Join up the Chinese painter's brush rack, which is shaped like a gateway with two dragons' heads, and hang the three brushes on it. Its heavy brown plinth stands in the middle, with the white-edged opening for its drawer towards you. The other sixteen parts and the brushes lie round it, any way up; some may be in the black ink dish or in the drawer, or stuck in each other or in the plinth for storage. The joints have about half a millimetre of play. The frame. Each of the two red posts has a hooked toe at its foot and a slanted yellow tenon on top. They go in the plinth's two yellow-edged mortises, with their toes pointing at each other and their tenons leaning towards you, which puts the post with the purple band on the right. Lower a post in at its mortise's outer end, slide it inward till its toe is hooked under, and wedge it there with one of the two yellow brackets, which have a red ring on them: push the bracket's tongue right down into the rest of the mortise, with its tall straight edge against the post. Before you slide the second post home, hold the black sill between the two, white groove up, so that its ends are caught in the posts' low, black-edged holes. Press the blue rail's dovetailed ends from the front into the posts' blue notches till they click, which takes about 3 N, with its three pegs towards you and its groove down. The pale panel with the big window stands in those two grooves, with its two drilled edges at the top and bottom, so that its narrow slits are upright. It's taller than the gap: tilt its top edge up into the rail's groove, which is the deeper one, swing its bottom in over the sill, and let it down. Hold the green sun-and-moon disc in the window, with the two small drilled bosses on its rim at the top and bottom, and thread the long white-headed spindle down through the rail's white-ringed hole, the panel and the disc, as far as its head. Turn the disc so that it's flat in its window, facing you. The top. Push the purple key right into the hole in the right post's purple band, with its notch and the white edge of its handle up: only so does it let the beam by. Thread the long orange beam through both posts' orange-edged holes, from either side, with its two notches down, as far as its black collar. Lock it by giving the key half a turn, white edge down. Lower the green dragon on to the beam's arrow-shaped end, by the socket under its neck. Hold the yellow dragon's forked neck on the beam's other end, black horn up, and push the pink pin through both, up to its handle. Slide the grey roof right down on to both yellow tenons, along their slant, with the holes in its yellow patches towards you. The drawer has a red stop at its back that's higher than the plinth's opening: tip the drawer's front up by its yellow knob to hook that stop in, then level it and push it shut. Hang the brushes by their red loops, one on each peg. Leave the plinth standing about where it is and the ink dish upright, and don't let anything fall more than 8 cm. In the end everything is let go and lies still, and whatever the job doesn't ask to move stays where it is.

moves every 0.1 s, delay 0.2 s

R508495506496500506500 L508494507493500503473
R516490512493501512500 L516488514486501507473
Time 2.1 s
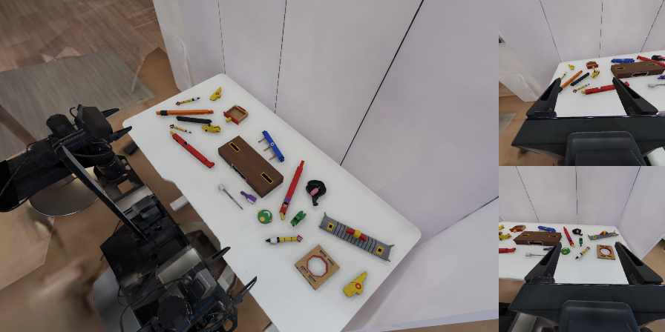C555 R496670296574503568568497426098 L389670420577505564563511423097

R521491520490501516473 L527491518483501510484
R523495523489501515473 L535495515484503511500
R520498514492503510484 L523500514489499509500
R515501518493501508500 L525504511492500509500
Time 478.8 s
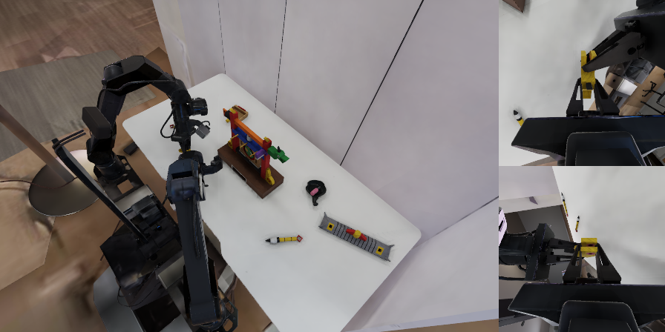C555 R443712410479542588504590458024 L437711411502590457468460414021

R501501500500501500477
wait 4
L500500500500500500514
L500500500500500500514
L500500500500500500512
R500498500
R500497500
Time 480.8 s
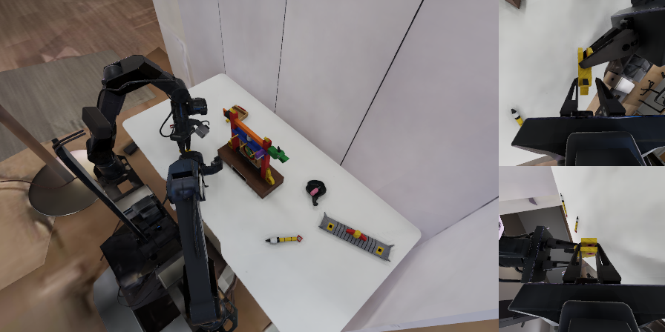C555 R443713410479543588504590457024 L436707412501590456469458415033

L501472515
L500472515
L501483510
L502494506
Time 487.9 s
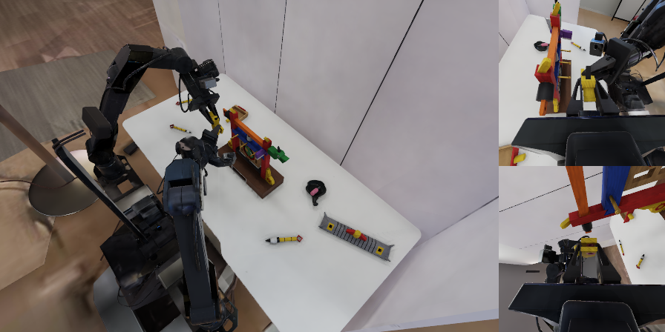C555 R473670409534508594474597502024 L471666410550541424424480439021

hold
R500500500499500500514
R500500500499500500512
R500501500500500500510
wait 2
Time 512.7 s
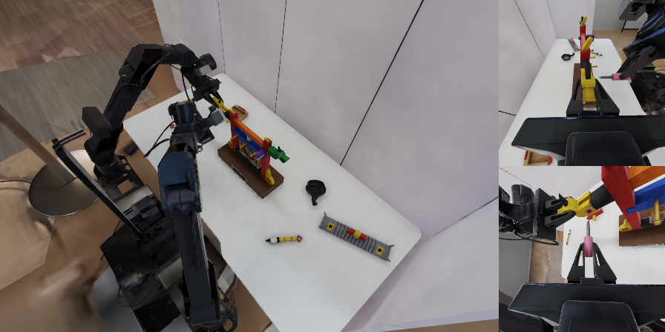C555 R463672418521551583550567446015 L473667433565525428425501434021

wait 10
R503500502
R507501504499501499490
R510500506
R509501506499501498490
R507500504
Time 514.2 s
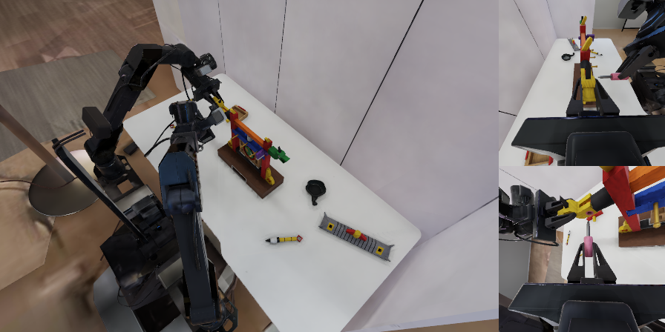C555 R464672419522552583551567445015 L473667433564525428425502434021

R505500504
R506500504
R506501505
R506501505
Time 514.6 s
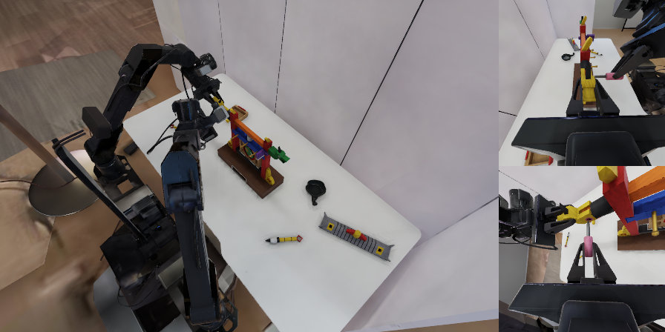C555 R466672420523551583551566445015 L473667433564525428425502434021

R504500503
R503500502
hold
hold
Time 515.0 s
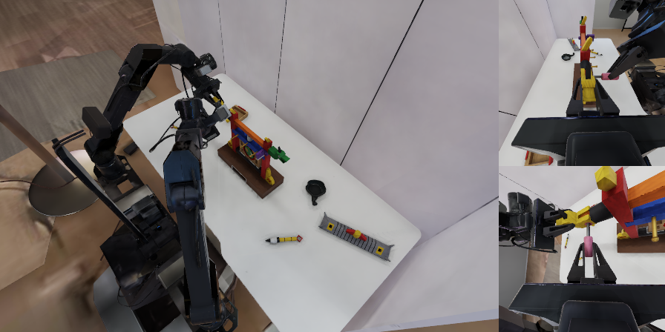C555 R467672421523552582551565444015 L473667433564525428425502434021

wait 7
R503500501
R504500503
R506499505
R506500505
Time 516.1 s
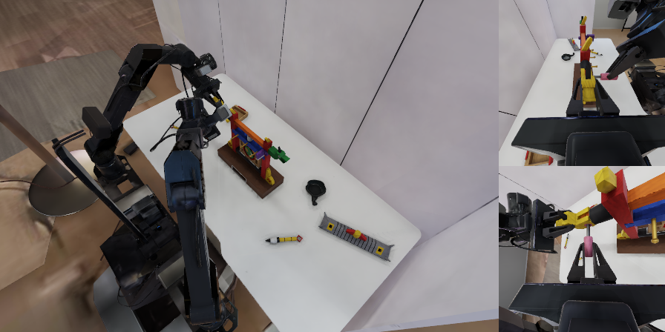C555 R468672422523552582551565445015 L474667433564525428425502434021

R506500505
R507500506
R508500507
R510500507 L500500498
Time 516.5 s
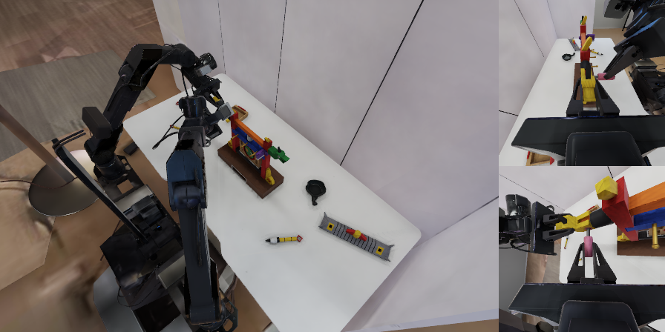C555 R469672424522553582552565444015 L474667434565525428425503433021

R509500506 L500500497
R503500502
hold
hold
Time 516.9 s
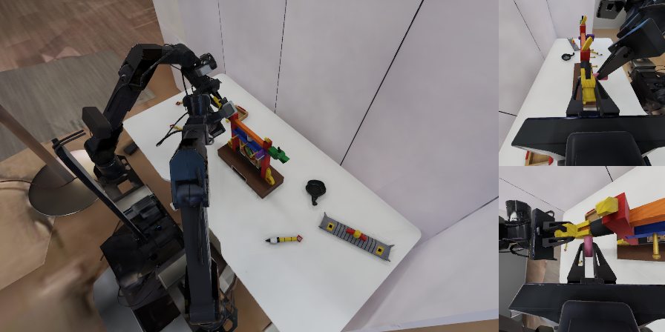C555 R472672425523552582551565444015 L474667433564525428425502434021

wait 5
L500500500500500500515
L500500500500500500515
L500500500500500500513
hold
hold
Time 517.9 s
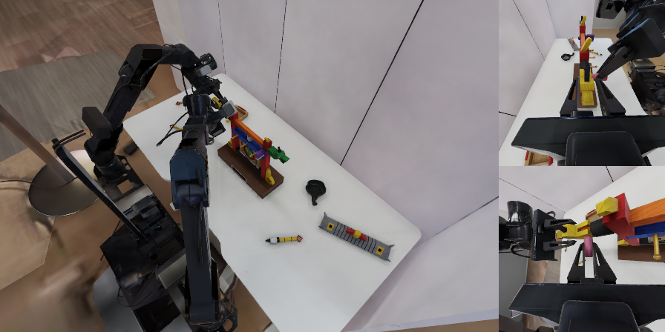C555 R472672426523551583551566445015 L474667433564525428425502434035

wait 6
R500500500500500501515
R500500500500500501515
R500500500500500501512
hold
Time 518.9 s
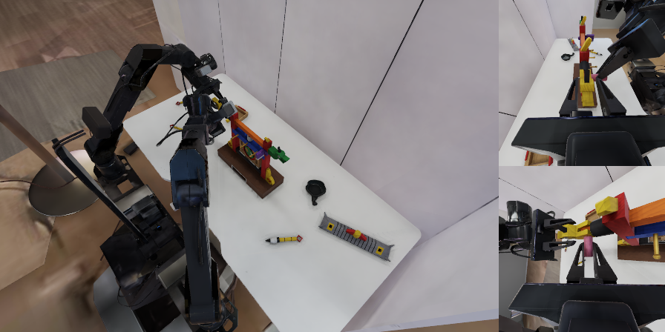C555 R472672426523552582551566445027 L474667433564525428425502434035

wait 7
R495492489 L491497511
R489485477 L482494521
R490485481 L488496521
R494488479500500500512 L496500512
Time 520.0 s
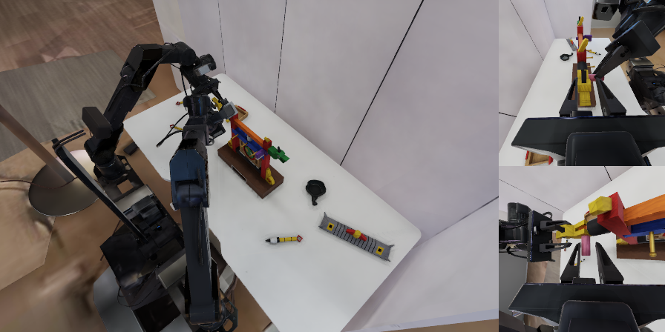C555 R472671422524553581550565443028 L470666435563526427424502435035

R500495473498502500512 L500500503
R507502466496505499507
R511500465496506499500
R514502464495506500500
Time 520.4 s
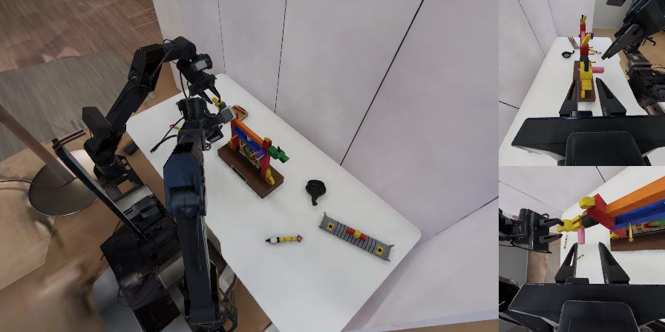C555 R473668412526555580548564440040 L469666438564526428425500434035

R510502477497504500500
R511504478497504499500
R517506473496506499500
R520510467494508499500
